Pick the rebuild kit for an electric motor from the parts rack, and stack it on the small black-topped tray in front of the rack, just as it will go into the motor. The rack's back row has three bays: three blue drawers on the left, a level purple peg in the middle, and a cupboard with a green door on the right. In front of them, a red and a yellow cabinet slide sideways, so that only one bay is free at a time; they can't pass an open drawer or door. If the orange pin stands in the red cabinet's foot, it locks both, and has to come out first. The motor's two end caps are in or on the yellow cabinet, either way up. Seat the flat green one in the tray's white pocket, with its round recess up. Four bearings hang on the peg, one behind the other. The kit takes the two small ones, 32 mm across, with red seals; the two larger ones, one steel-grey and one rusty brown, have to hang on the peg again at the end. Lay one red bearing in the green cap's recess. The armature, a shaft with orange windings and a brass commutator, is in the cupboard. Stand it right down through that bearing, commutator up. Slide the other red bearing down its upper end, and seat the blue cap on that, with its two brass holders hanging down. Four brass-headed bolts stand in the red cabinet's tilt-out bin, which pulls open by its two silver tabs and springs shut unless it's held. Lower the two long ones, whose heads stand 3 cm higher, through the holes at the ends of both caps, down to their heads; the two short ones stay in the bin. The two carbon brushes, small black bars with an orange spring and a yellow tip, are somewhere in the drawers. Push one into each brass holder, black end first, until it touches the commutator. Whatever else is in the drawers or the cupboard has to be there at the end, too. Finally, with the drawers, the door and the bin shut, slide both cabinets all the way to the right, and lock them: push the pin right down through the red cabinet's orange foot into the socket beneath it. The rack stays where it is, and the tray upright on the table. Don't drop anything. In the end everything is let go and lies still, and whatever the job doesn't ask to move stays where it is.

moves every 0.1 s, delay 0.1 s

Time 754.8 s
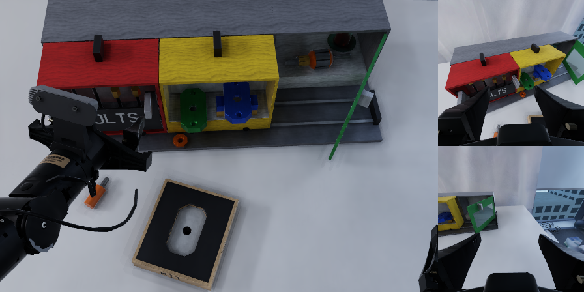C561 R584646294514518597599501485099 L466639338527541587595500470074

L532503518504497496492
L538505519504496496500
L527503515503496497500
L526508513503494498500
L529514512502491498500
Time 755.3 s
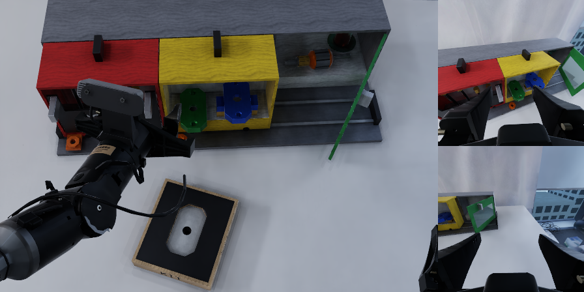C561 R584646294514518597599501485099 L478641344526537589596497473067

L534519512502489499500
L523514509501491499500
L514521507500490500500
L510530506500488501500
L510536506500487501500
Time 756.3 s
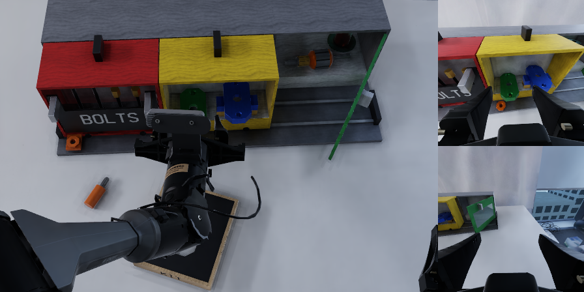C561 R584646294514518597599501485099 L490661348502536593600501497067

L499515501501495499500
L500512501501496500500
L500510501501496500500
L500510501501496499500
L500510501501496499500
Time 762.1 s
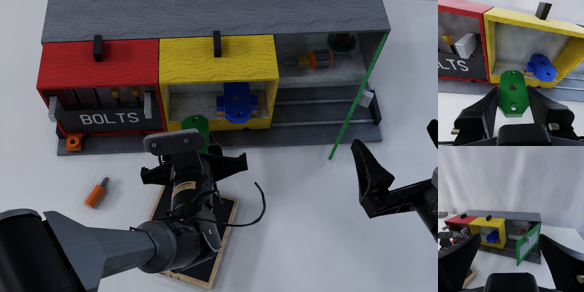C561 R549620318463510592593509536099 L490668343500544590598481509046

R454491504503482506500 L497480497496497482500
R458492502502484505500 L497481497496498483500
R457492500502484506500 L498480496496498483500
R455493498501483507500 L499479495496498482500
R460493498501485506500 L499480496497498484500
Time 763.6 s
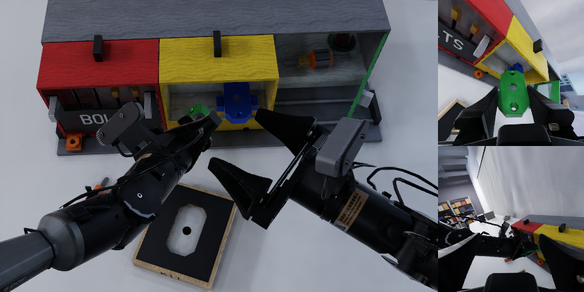C561 R501617313415494552548530582099 L490649337531553579566428523046

R491495498500496504500 L503469484496502479500
R496497500 L504464481495503476500
R496499500 L505461479495504476500
R497499500 L504459477496505476500
R497499500 L503458475496505476500
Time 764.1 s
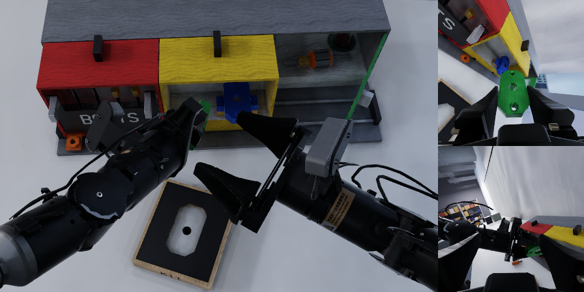C561 R499617313413492549544532584099 L492637331548547574542414528046

R498499500 L502459474496505477500
L502463475497505480500
L501469478498505483500
L501474480499504486500
L501477482499504489500
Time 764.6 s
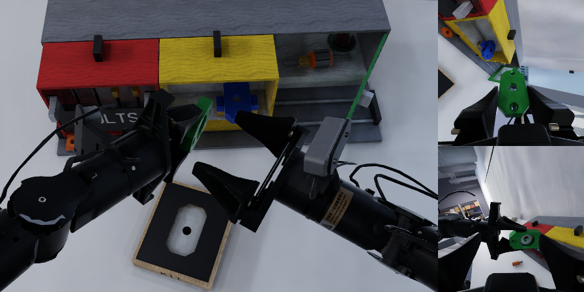C561 R499616313413491549544532584099 L492625323562537569521407531046

L501480484499504491500
L501482486499503492500
L500484488500503493500
L500485489500502494500
L500486489500502495500
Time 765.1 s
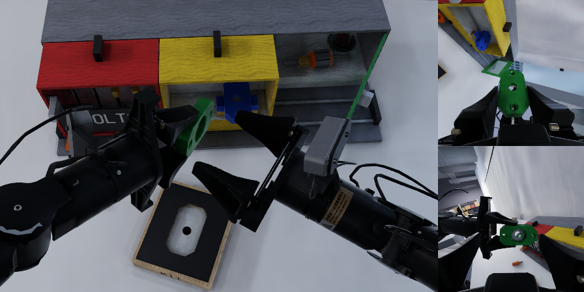C561 R499616313413491549544532584099 L492620320567533567514407533046

L500486489500502494500
L500487489500502495500
L500489492501502496500
L500491494501502497500
L500492495
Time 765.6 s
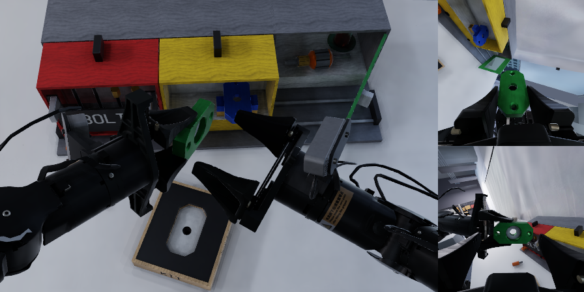C561 R499616313413491549544532584099 L492618318569531565510407534046

L500493495
L501492495
L500492495
L500494496
L501496497
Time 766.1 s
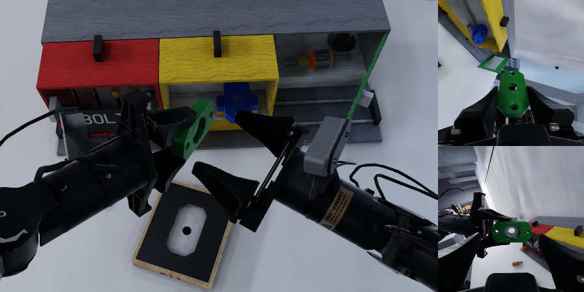C561 R499616313413491549544532584099 L492617317570530565509406533046

L501499499
hold
hold
R495500503
R490500506500499500500
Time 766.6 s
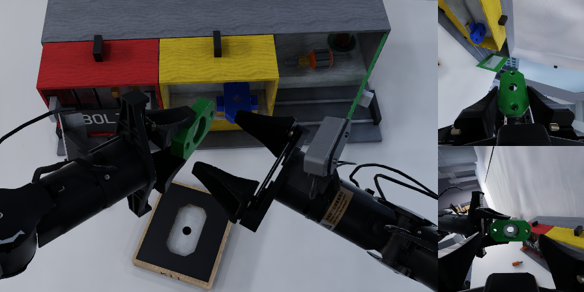C561 R498616313413491549544532584099 L492616317570529565509406533046

R488499507
R492499505
R494499503500499501500
R494500504
R493500504
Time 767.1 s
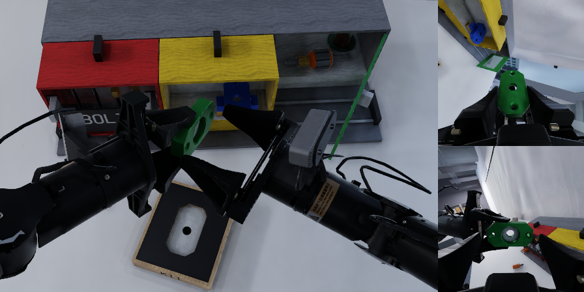C561 R495617315413491548543532584099 L492616317570529565509406533046

R492499504501499501500
R492499504
R494498503
R497498502500499500494
R499499501500500500494
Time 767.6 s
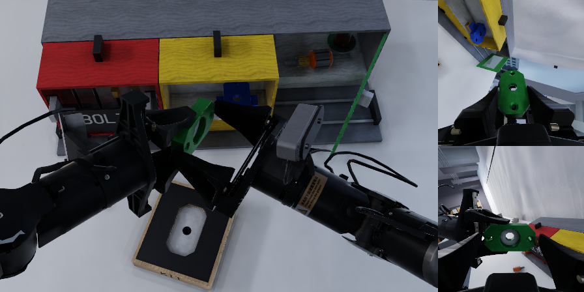C561 R492616317412490547542532585097 L492616317570529565509406533046

R500500500500500500488
R500501499500499500488
R500501500500500500488
R500501500500500500488
R500501500500500500494
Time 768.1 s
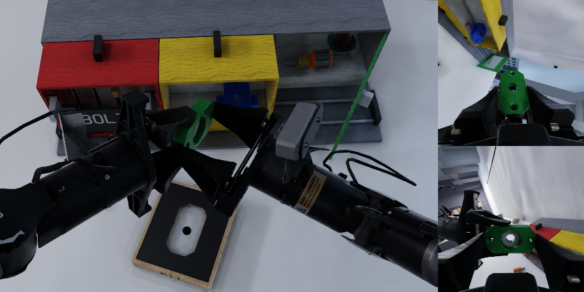C561 R492616316412489546541532585084 L492616317570529565509406533046

R500501499500500500494
R500501500500500500494
R500501500500500500504
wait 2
L500499500500500500516
L500499500500500500516
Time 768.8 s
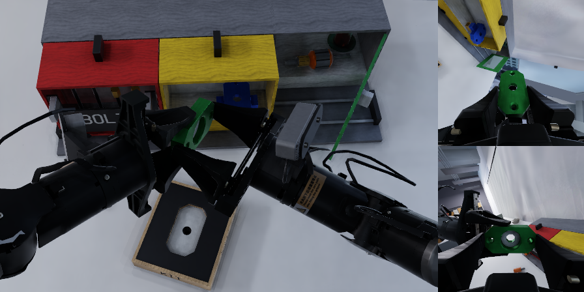C561 R492616317412489546541532585084 L492616317570529565509406533052

L500499500500499500509
R501496499
R501496499
R500496499
R500496499
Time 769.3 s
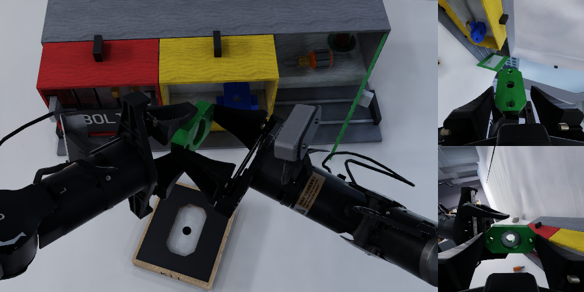C561 R492617317412490547541533585084 L492616316570529565508406533061

R501497500
R501497500
R500497499
R500497499
R500498500
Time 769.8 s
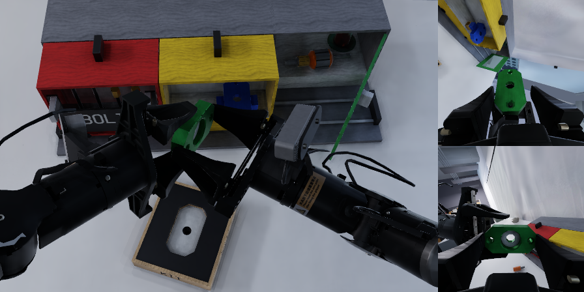C561 R492617317412490546541532585084 L492616316570529565509406533061

hold
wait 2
R492512502499503493500 L495499496
R484524503499507486500 L491497492
R485524503499506487500 L492498492
R484535503497506482500 L491497490
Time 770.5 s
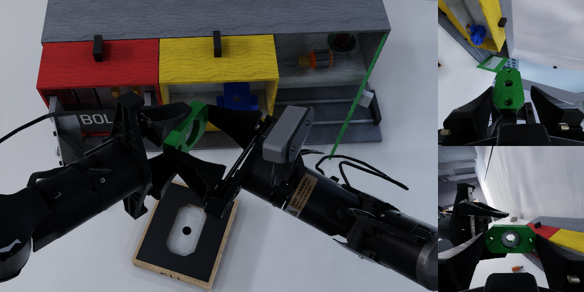C561 R488618316414494550546529584084 L489616316568530567509406533061

R482547502494506477500 L491494487
R481556502493506472500 L489492485
R483565501491505468500 L489489484
R487571500490503465500 L489486483
R490577498489501463500 L489483483502502498500
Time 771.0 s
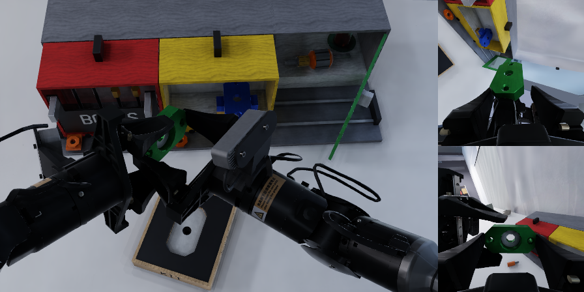C561 R480621316417509555556521580084 L485618311569533564512407535062

R493581496488499461500 L487482491503499497500
R500577497489499466500 L492480495503499496500
R506573498492499471500 L498478497503499494500
R506578497492497467500 L495477500504499493500
R506576497493497469500 L496475500504498493500
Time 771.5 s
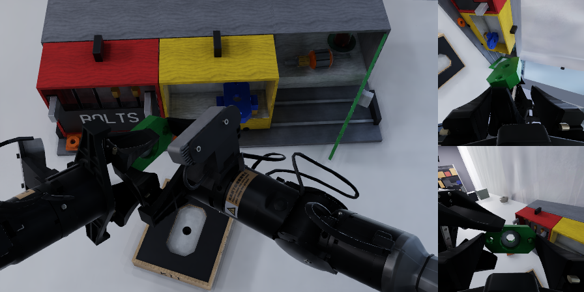C561 R476624315420525554559518579084 L480620309567537564516408536062

R509574497493498471500 L498474499504499493500
R512571496495498474500 L500472499504498492500
R511579495493496468500 L497470505504498491500
R510579495493496468500 L497470505505498491500
R512578495493496469500 L499470504505498492500
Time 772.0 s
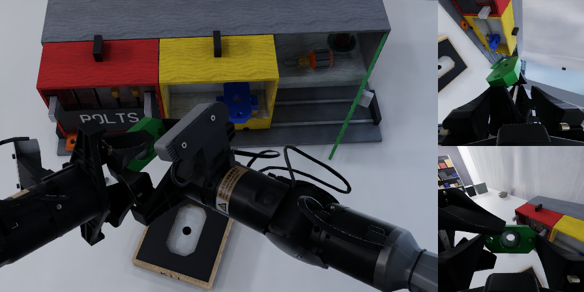C561 R474625316422532553560515579084 L479621310567537564517408536062

R514577494494496471500 L500470504505497492500
R515577494494496473500 L501471503504497491500
R515577494494496473500 L500471504504497491500
R514577493493496473500 L500471504504497492500
R514577493493496473500 L501473503504497492500
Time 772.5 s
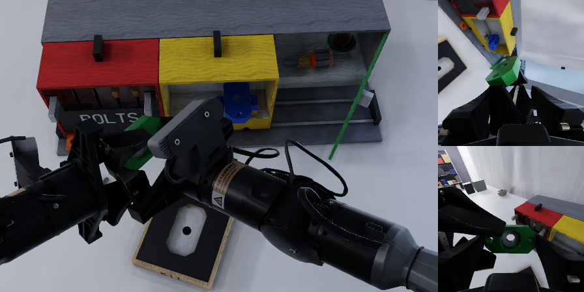C561 R474625316422532554560514578084 L478620310567536564516408535063

R514579492493496473500 L501476502503498493500
R514581491493495472500 L501481501502498494500
R514582489493495472500 L501486499501499496500
R513584488493494471500 L501491499
R513587488493494471500 L501494499
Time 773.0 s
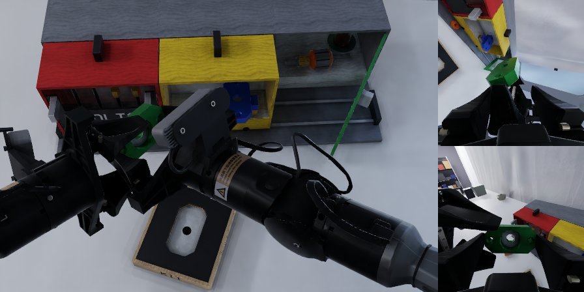C561 R475620318422528556561516578084 L478615311567532567510406534063

R512589488493494470500 L501496499
R500500500500500500500 L500500500
R500500500 L500500500
R499520500498499494500 L500503500
R499534498497498490500 L501516499497501503500
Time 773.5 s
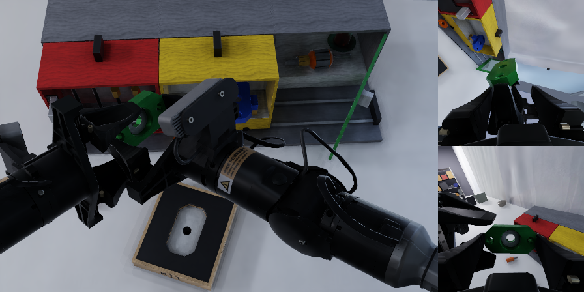C561 R475613318421521558561520577084 L478607312567524570504404528063

R498543498496498487500 L502526499495502505500
R498545498497498486500 L502528499494502506500
R498546497497497485500 L502529499494503507500
R498546497497497485500 L502527499495503506500
R499541497497498487500 L502523499496503505500
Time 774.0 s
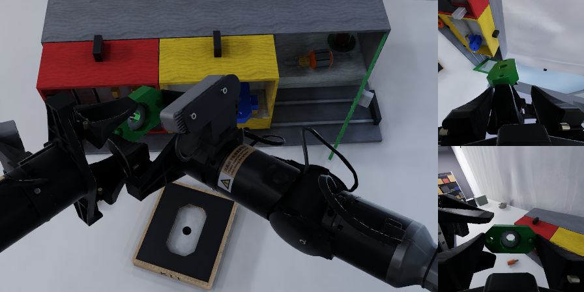C561 R474615318421522557561520577084 L478609312567525570505405530063

R500532498498498490500 L502515500497502504500
R500522499498499493500 L501505500
R500516499499499494500
R501514499499499495500 L500497500
R501514500499500495500 L500497500
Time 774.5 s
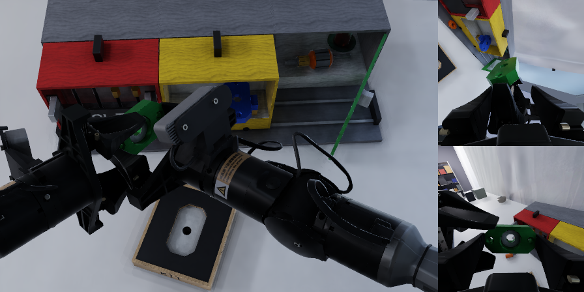C561 R474619318422527556561518577084 L478614311567531568510406533063

R501514500499500495500 L500497500
R501514500499500495500 L497495497501500499518
R501514500499500495500 L494494494501500499518
R501512501499500496500 L486493486500500500508
R502508502 L478490478
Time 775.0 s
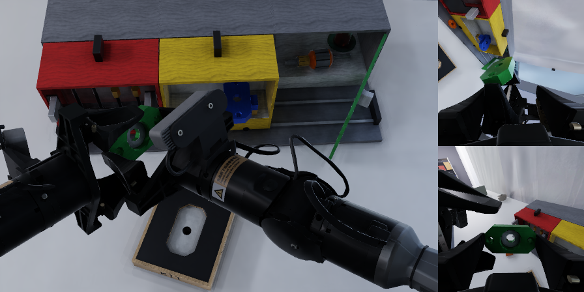C561 R473621316421529555560517578084 L477613310568531566509407534081

R504507504 L473487473
R505507505 L472486472503499501500
R510517511498502490500 L482490481503499501500
R514518517497503487500 L493499490503501502500
R508498515499501491500 L494519508495499505500
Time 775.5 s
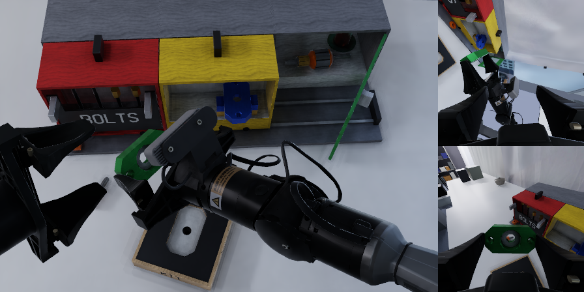C561 R477639317430550550562509578084 L470603300569525568505405529081

R500489509500500494500 L489528521491495508500
R495490503500498494500 L486532530490492510500
R494494500499497494500 L484536536489489511500
R494496499498496494500 L485533528491491510500
R493496498499495494500 L487528518494494508500
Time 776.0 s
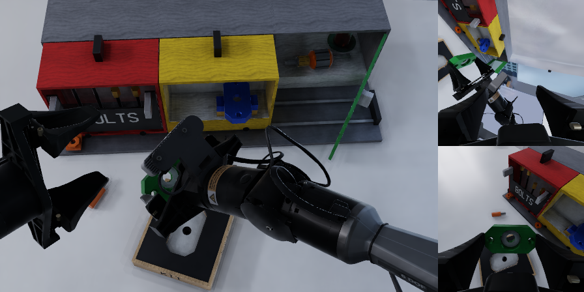C561 R482654316445573541557497582084 L469605307563533570509407536081

R493495499498496495500 L489525510495496507500
R493495500498497495500 L491524508496498506500
R495495501497497495500 L491524507496498505500
R496496502497497495500 L491524507496498506500
R496496501497496496500 L492521506496498505500
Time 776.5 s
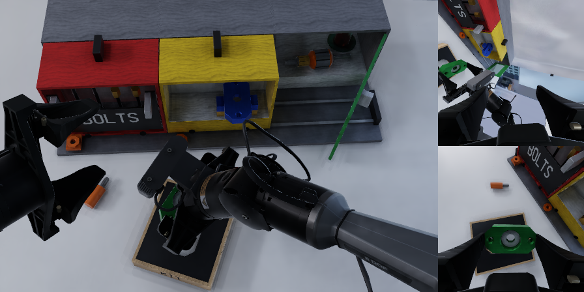C561 R487667312463589527547493588084 L467608308561536570511408538081

R496496501496496496500 L494515504498499503500
R495496500496495496500 L497508502
R494497499496495495500 L499504500
R494498498496496494500
R493497497496497495500 L501499500
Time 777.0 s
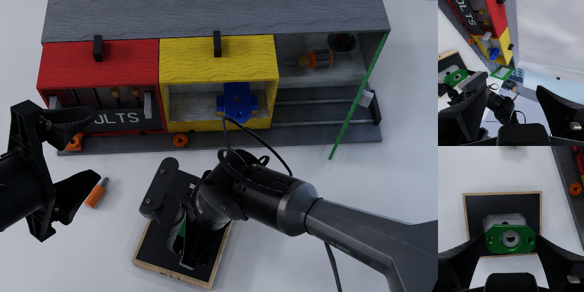C561 R493678307483598510534496594084 L466612309559540570514409540081

R489490500499499500500 L501498500
R491493500499498499500
R494498497498498497500
R496501495498498496500
R497503494497499496500
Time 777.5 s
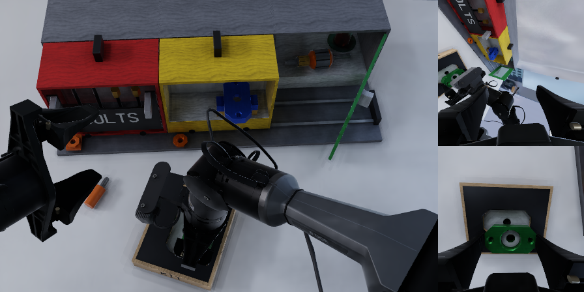C561 R493679307490599506528497596084 L466612309559539570513409539081

R497504493497500497500
R497506494
R497509494
R497512494
R497515494
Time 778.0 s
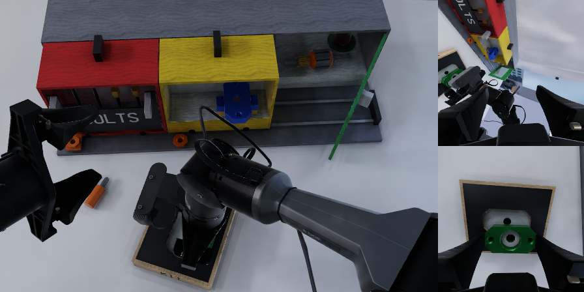C561 R493679307493600505526497597084 L466612309559539570513409540081

R497516494
R496515495
R496514495
R496514495
R496514495
R496514495
R496514495
R496514495
R496514495
R496514495
R496515495
R496514495
R496514495
R496514495
R496508495
R496501495
R494496496499503502500
R493493497499503503500
R490492498499504504500
R488492499500504505500
R486490500500505507500
R484489502501505508500
R482488502501505509500
R482488502501505509500
R482488502501505509500
R483488502501505509500
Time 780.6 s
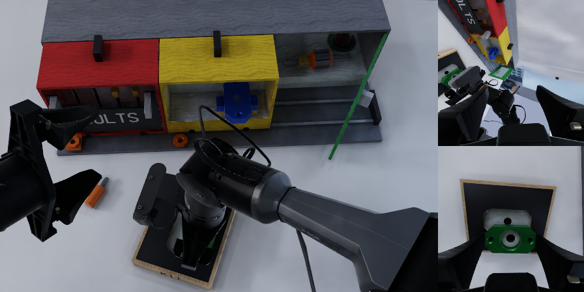C561 R493679307493600505525497597084 L466612309559539570513409540081

R483489502501505508500
R483489502502505508500
R483488502502505508500
R485489503502504507500
R487490504502503506500
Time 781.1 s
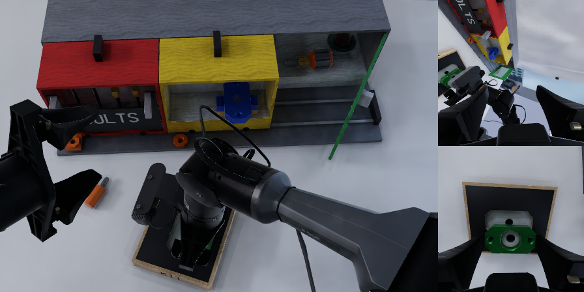C561 R491679306491600503528499596084 L466612309559539570513409540081

R490490505502501505500
R494491505503501504500
R497493504502500503500
R499494503
R500495502
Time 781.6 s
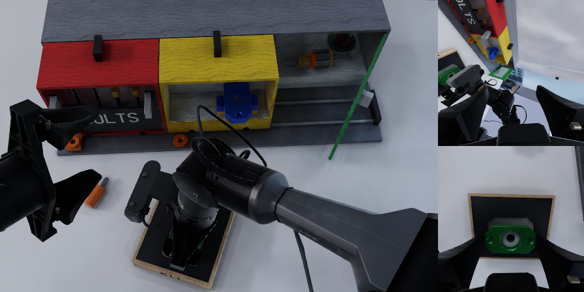C561 R489678307487599504529499596084 L466612309559539570513409540081

R501496501
R501497501
R501498501
hold
hold
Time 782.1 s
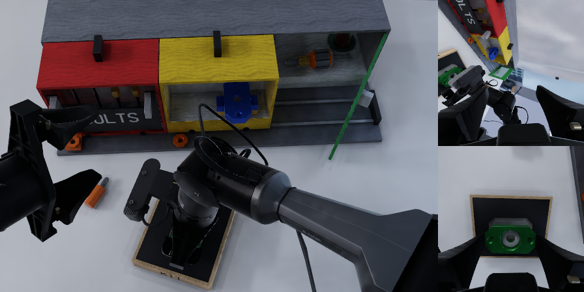C561 R489676307486599505530499596084 L466612309559539570513409540081

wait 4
R496502500501499500500
R493503500
R492503500
R493504500
R495505499
R497508498
R498510498
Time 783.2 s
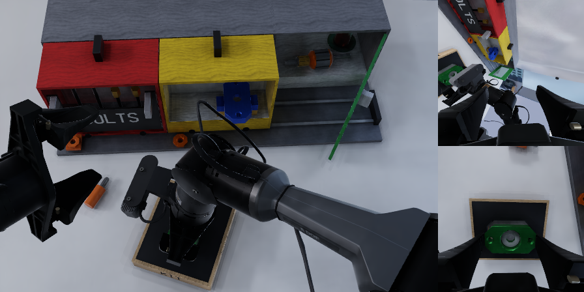C561 R487676308485599506529499596084 L466612309559539570513409540081

R498511498501499500500
R498513498
R499514498501499500500
R499513498501499501500
R499511498
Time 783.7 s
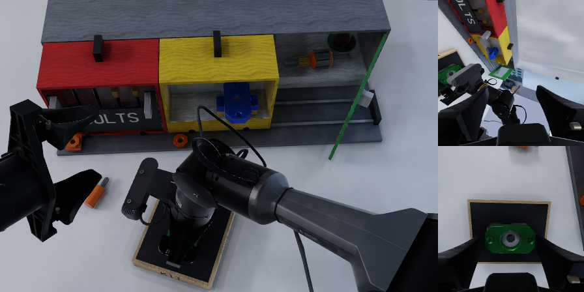C561 R487678308484598507529498596084 L466612309559539570513409540081

R499508497
R498506497
R499506496
R499506496
R499506496
R500505497
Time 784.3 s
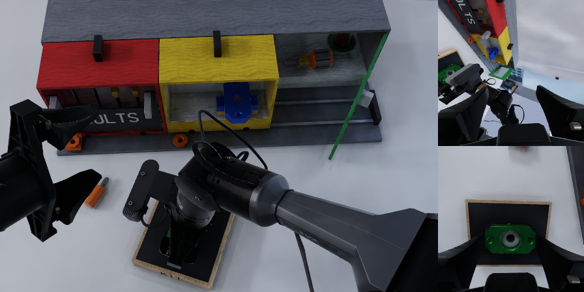C561 R486679308483598508529497596084 L466612309559539570513409540081

R500505498
R500505498
R500505498
R500504498
R500504498
R500504498
R500504498
R500503498
R500504499
R500504498
R500503498
R500503499
R500503499
R501503499
R501503499
R501499502
R501499502
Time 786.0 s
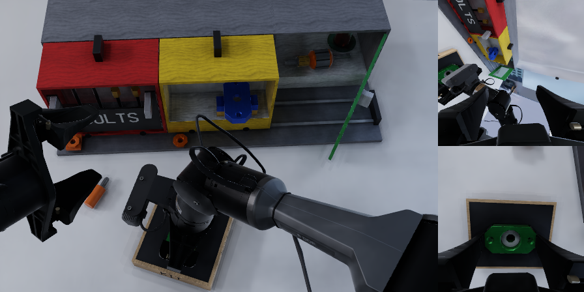C561 R486680307483598508528497596084 L466612309559539570513409540081

R501499502
R501499502
R501499502
hold
hold
R500499501500501500515
R500499501500501500515
R500499500500501500509
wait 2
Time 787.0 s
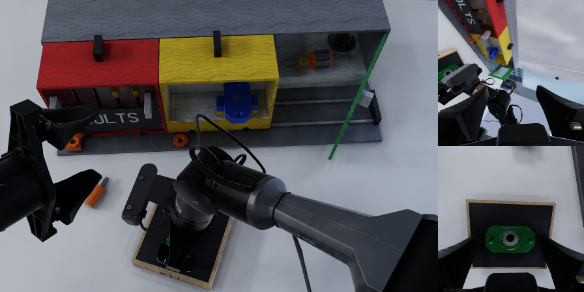C561 R486680308483598508528497596098 L466612309559539570513409540081

hold
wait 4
R504488499
R507476499
R514472510503499499500
R520469523507499500500
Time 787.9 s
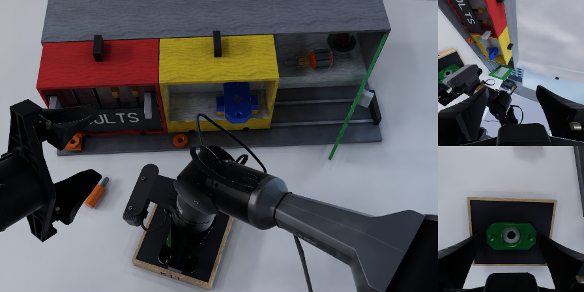C561 R488678306486599506529499596098 L466612309559539570513409540081

R523471534510499501500
R526474539512498500494
R529477538512497499494
R529479537512497499488
R530479537512496498488
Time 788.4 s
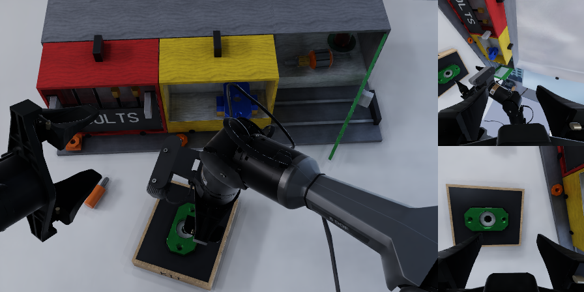C561 R499671319487598516527488595088 L466612309559539570513409540081

R530478537513496498488
R530479536513497498488
R531479535513497498488
R532479535514497498488
R532479534514497498488
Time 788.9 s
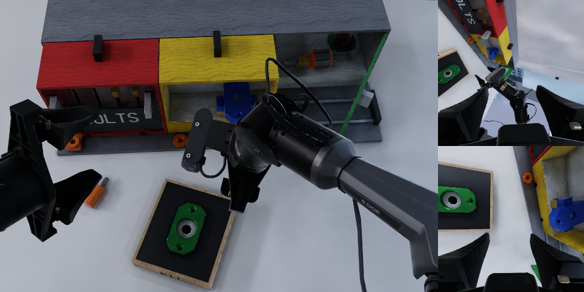C561 R511666331491596528523474594065 L466612309559539570513409540081

R533478534514497497488
R535478533514497496488
R535478532514497496488
R536478531514497495488
R536478530515497495488
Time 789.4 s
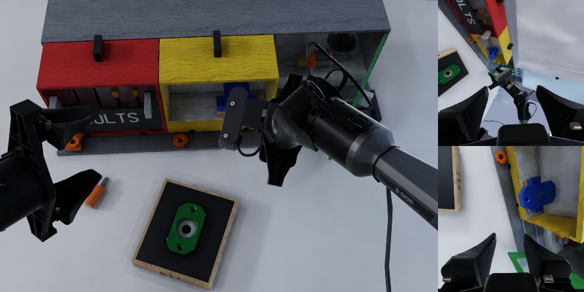C561 R525662342496591541519460590042 L466612309559539570513409540081

R536478529515497495488
R537478528515497494488
R538477527515497494488
R530480521513497495488
R517483514509497497488
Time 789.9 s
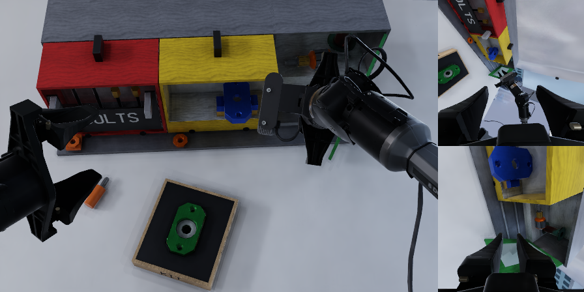C561 R540658352503584554512446583019 L466612309559539570513409540081

R507486508506498499490
R512488500504498500492
R522489493504499501494
R528489490504499501500
R528490489504499501500
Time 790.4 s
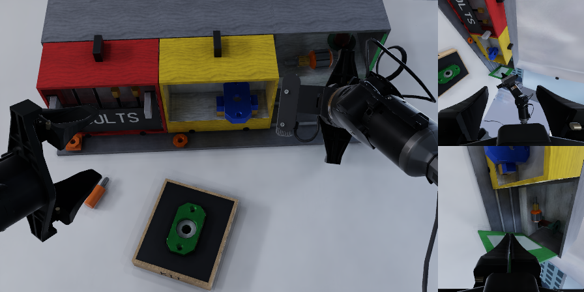C561 R546657350504583556510444582000 L466612309559539570513409540081

R529490489504499501500
R530490490503500501500
R531490491503500501500
R530491493503500501500
R521491497504499501500
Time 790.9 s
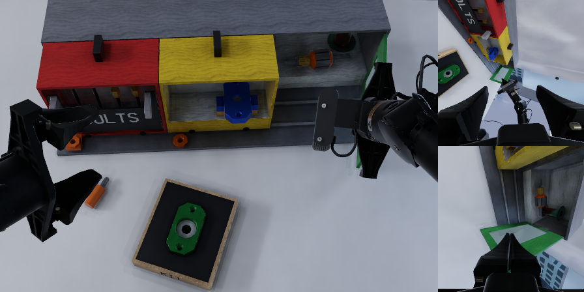C561 R558657344504583556510444582000 L466612309559539570513409540081

R518491499504499501500
R517491500504500501500
R517491500503500501500
R512491501503500501500
R510491501503500501500
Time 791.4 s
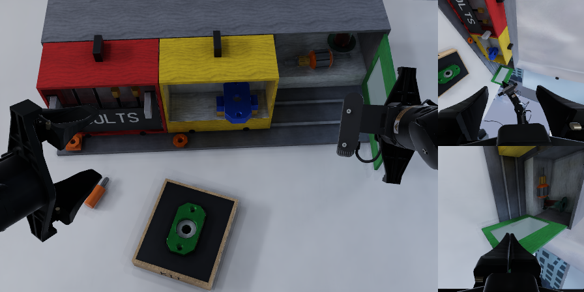C561 R564657343503583556509444582000 L466612309559539570513409540081

R509491501504500501500
R511491501504500501500
R511491502504500501500
R511491502503500500500
R510491502503500500500
